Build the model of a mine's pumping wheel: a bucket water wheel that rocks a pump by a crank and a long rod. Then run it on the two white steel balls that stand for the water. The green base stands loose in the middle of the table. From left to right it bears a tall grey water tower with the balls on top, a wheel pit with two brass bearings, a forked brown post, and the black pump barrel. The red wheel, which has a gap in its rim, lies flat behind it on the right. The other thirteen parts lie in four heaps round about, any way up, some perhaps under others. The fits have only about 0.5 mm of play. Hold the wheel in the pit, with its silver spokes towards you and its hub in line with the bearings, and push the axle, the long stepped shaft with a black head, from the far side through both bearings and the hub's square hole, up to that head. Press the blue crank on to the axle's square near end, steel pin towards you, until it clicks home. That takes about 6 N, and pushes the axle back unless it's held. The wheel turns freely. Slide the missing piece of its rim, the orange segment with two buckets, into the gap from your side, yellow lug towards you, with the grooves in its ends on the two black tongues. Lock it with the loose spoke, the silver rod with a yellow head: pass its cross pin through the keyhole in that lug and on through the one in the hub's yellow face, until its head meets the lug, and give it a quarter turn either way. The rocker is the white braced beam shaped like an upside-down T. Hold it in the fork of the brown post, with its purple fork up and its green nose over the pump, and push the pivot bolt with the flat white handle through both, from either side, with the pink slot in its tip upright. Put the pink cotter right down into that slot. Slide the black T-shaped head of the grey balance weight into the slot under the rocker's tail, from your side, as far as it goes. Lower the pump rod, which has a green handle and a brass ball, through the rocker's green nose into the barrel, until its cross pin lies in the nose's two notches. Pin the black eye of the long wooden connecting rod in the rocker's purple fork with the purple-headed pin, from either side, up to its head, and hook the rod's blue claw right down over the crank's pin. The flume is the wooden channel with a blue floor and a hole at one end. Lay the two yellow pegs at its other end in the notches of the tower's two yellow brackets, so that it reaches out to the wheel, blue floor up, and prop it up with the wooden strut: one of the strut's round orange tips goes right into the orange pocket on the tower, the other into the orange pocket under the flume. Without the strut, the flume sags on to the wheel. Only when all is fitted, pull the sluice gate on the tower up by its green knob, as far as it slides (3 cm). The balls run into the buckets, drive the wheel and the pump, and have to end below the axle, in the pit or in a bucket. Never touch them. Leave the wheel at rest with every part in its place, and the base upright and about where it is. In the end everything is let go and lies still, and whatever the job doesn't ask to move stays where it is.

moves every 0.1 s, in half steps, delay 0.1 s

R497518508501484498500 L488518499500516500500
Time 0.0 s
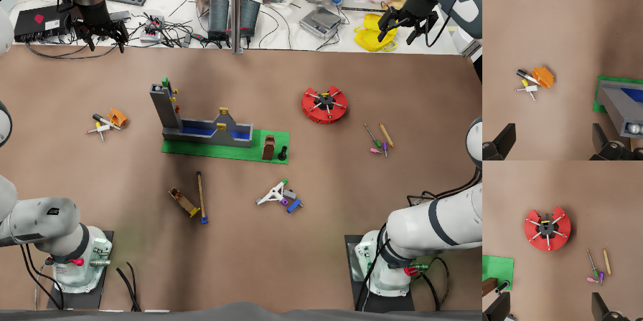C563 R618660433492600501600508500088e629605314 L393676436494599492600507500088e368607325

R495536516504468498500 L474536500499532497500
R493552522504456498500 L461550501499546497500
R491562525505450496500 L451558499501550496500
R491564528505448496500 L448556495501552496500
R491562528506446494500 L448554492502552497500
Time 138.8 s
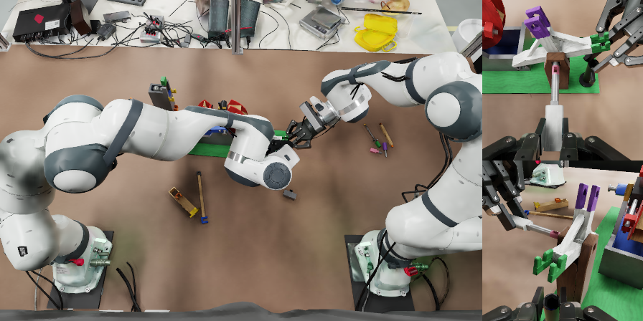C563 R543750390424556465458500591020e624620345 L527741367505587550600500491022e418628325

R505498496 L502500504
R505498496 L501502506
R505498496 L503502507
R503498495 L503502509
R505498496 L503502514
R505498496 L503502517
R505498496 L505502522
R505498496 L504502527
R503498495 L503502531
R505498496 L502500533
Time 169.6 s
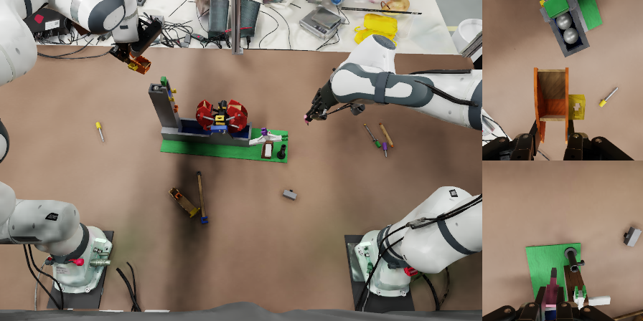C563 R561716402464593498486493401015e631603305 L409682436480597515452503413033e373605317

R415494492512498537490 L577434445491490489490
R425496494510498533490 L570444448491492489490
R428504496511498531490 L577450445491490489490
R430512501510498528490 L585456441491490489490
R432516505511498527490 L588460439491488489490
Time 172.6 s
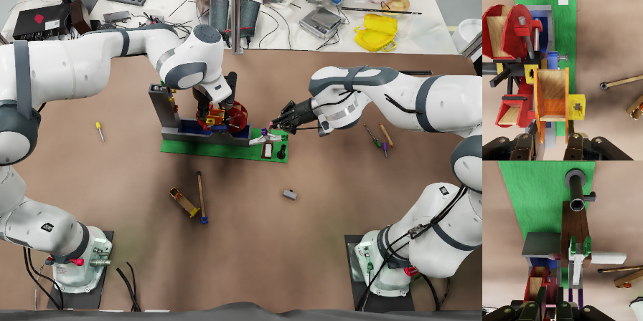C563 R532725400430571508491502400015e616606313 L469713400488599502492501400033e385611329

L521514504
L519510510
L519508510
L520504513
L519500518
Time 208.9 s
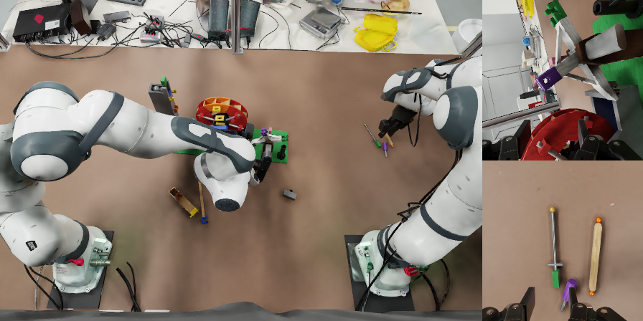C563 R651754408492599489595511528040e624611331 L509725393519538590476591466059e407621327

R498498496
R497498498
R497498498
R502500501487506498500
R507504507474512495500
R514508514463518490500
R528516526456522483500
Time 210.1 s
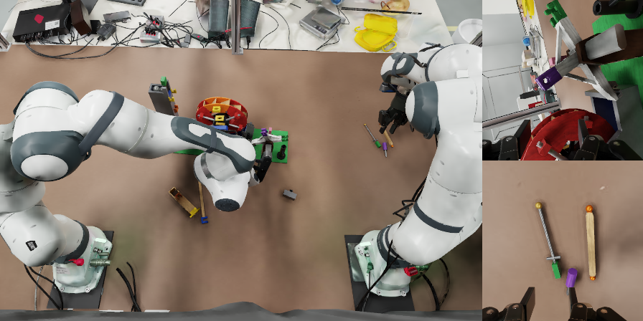C563 R652752410492593464599512509040e617621345 L509725393519538590476591466059e407621327

R529532517466512482500
R531530518464512481500
R533530519463512480500
R532532516466512480500
R529534514473508482500
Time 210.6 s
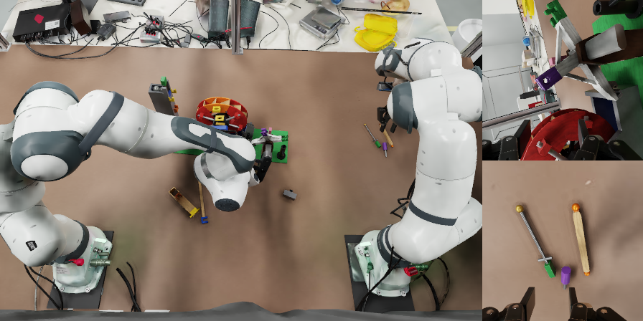C563 R654753413494586449600507500040e615631355 L509725393519538590476591466059e407621327

R526532508481504485500
R522528503488500490500
R517524499489500491500
R516520498490500493500
R517520497490500493500
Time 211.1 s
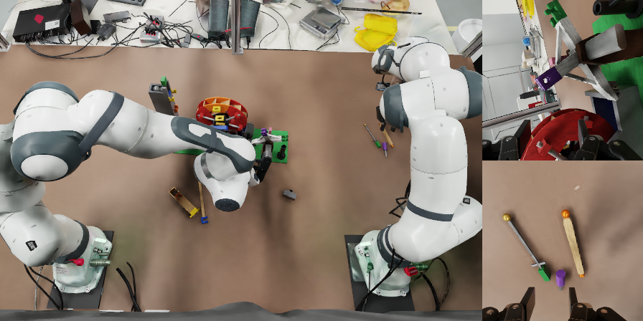C563 R655755414497583444600503498040e614637360 L509725393519538590476591466059e407621327

R516520498492500494500
R513518499494500494500
R507512500
R502504501
R499496502
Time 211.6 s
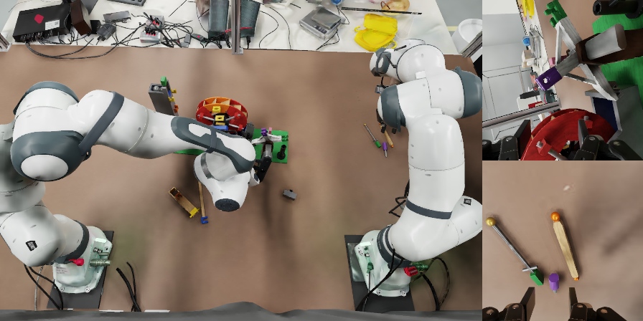C563 R658758414499580440600499497040e615640362 L509725393519538590476591466059e407621327

R497492501
R498492499
R498494496
R498494496
R498494496
R498494496
R498494496
R496496495
R496496495
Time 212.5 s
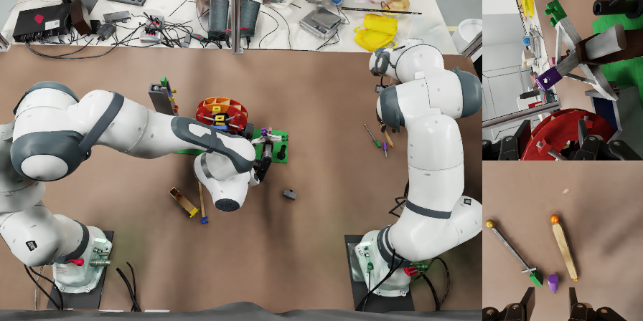C563 R658757415500580440600499498040e615641363 L509725393519538590476591466059e407621327

R496498495
R497500493
R499502494
R498502496
hold
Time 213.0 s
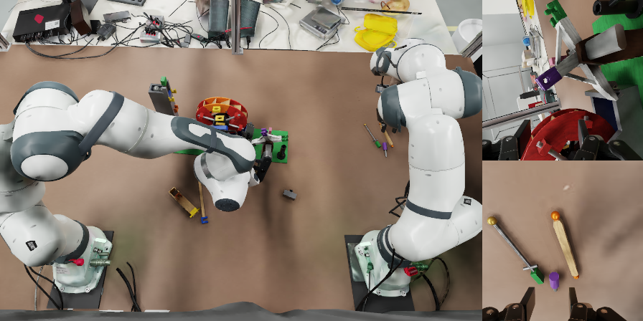C563 R657757414499580440600499497040e615640362 L509725393519538590476591466059e407621327

hold
hold
R502502504
R502502504
R503502502
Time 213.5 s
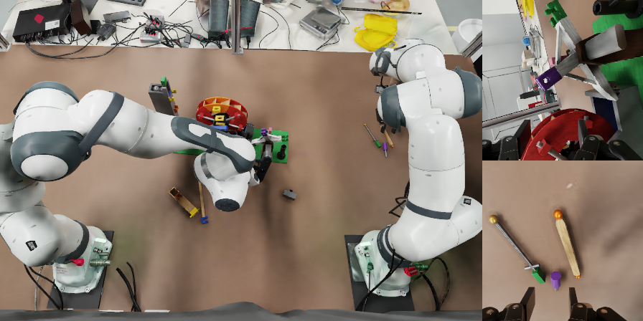C563 R657757414499580440600500497040e614640362 L509725393519538590476591466059e407621327

R503502502
R503502502
hold
hold
hold
R501506496500500500484
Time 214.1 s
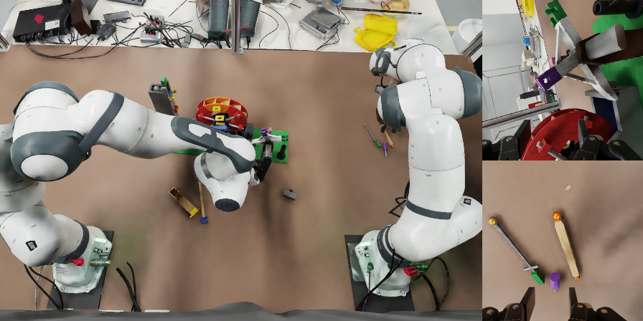C563 R657757414499581441600499497040e614640362 L509725393519538590476591466059e407621327

R500510493500500500484
R499514490500500500485
R498516489
R496518488
R496518488
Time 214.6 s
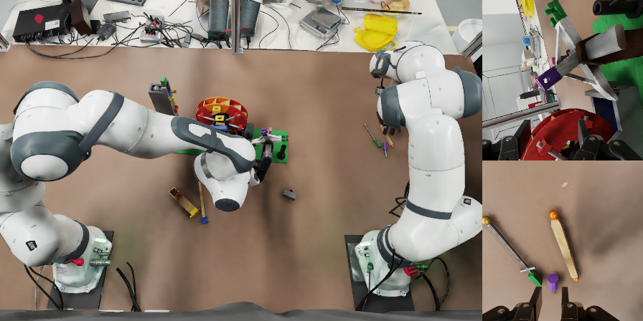C563 R658759413499581441600499497024e614640362 L509725393519538590476591466059e407621327

R493518488
R493518488
R493518488
R492518490
R492520490
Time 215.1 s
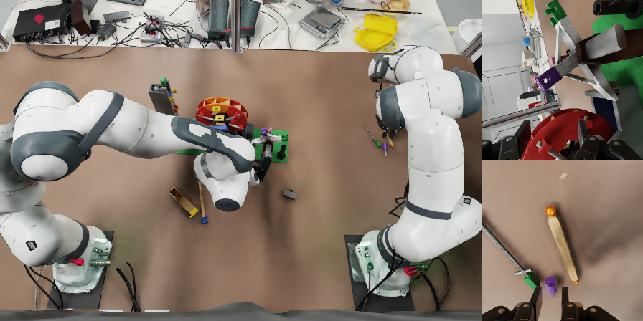C563 R658762410500580441600498497024e614640362 L509725393519538590476591466059e407621327

R492520490
R491520492
R491518492
R492518494
R492518494
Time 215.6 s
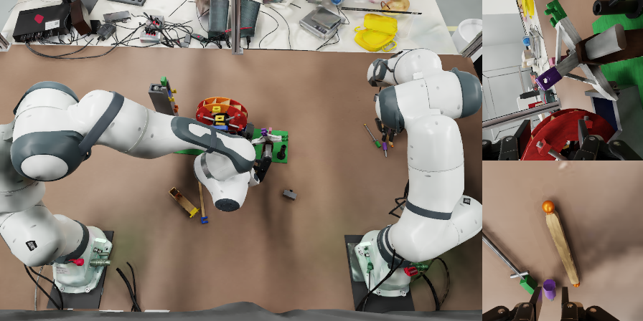C563 R658764408501580440600497497024e613640362 L509725393519538590476591466059e407621327

R491518496503500507500
R491518496503500507500
R489518495503500507500
R489518495503500507500
R489514498503500507500
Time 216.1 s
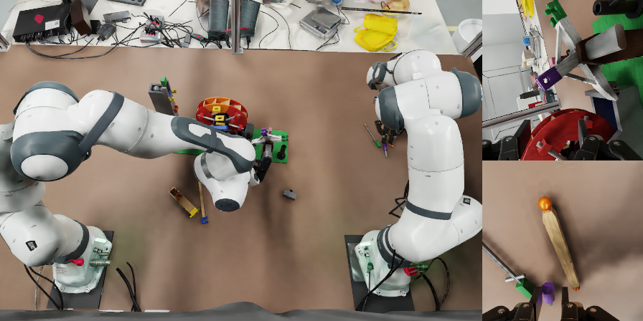C563 R658766406501580440600497497024e613640362 L509725393519538590476591466059e407621327

R488510499503500507500
R488508504503500507500
R487506506503500507500
R487506506503500507500
R488504504502500508500
R489504505501500506500
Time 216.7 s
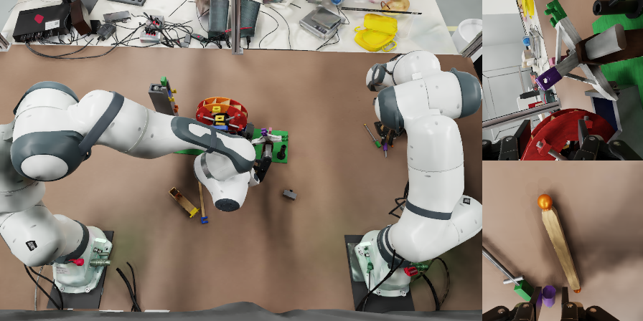C563 R658767406501581441600497498024e613640362 L509725393519538590476591466059e407621327

R493504503
R496502502
hold
hold
hold
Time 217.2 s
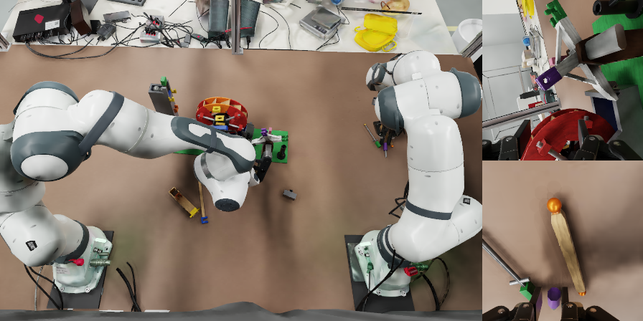C563 R657768406499581441600499498024e613640362 L509725393519538590476591466059e407621327

hold
R500502500499500502476
R500502500499500502476
R502502501500500500477
R503500499500500500486
R503500499500500500486
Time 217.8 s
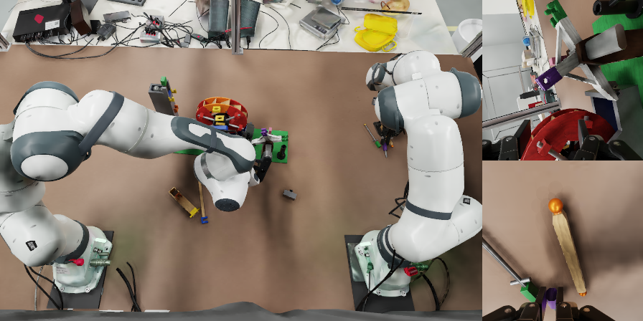C563 R657768406499581441600500498014e613640361 L509725393519538590476591466059e407621327

R503500499500500500486
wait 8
R500488500
R500474500
R500452500
R498432499
R491408499500496500490
R487390498501490498490
R469412496503474499490
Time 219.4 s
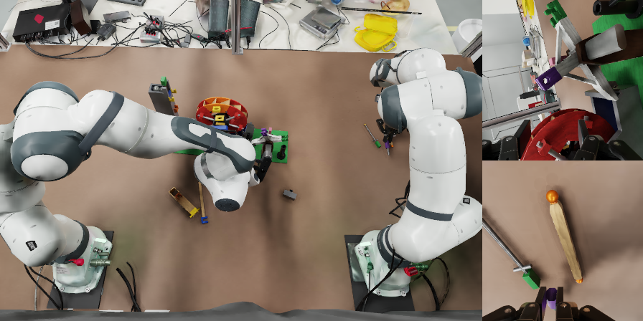C563 R657761406498581442600501497014e613637359 L509725393519538590476591466059e407621327

R452442492507460500490
R439472484507450500490
R437492480507446497490
R439500479507444497490
R442500483507442497490
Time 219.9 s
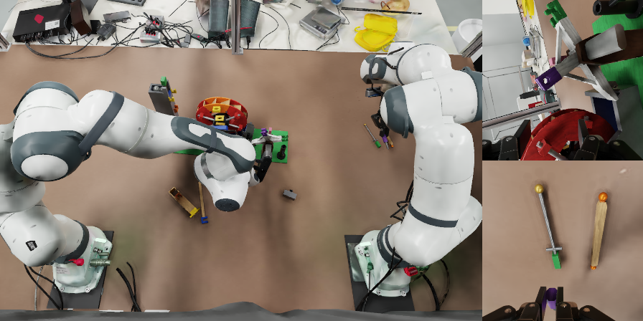C563 R648754407510583446598502521014e609629351 L509725393519538590476591466059e407621327

R442498486507442497490
R444494487507444497490
R443494489504444498490e496458447
R443492489504444498490e499462451
R442494490501444498490
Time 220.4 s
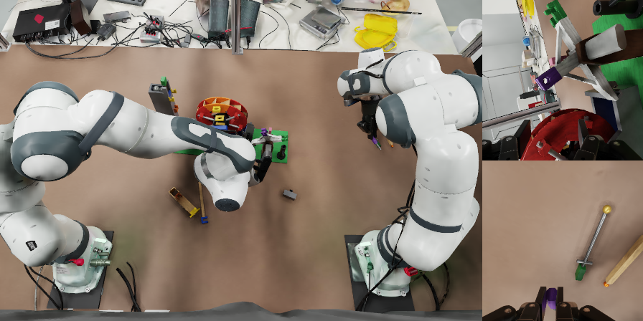C563 R637755406530584454585499553014e602625344 L509725393519538590476591466059e407621327

R442492490499444497490
R442492493498444496490
R441494495497444493490
R452508497499452494490
R462522496498460496490
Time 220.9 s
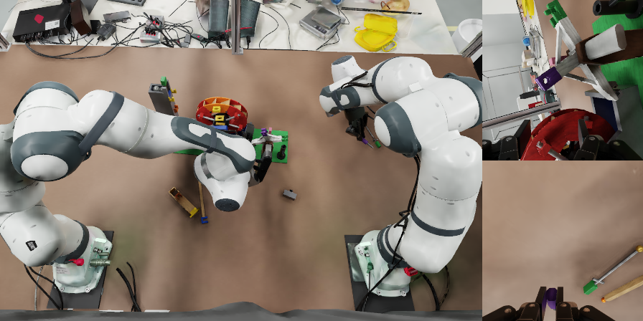C563 R626756405545581464563500578014e599623339 L509725393519538590476591466059e407621327

R481532497499472497490
R497536501499482497490
R508532506502490497490
R511532509502492497490
R508530510502494497490
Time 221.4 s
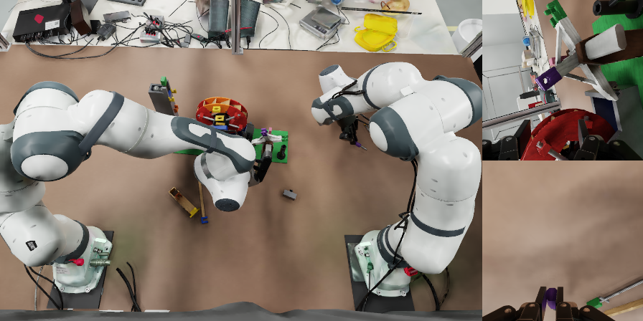C563 R621761404549581469553501585014e596624338 L509725393519538590476591466059e407621327

R506528509502494497490
R503522509
R502520508
R501520510
R501520510
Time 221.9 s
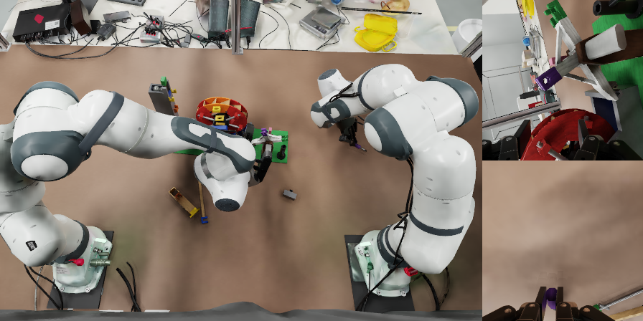C563 R622765404551581469551500586014e594626340 L509725393519538590476591466059e407621327

R501522510
R501520510
R501516510
R499512509
R498510511
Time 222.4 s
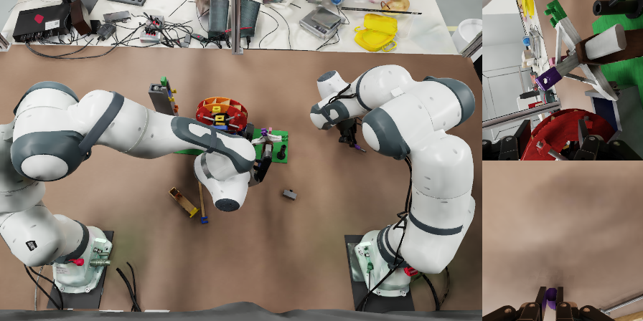C563 R622767404551580470551500586014e594627341 L509725393519538590476591466059e407621327

R498508511
R499506509
R500504507
R501502506
R501500506
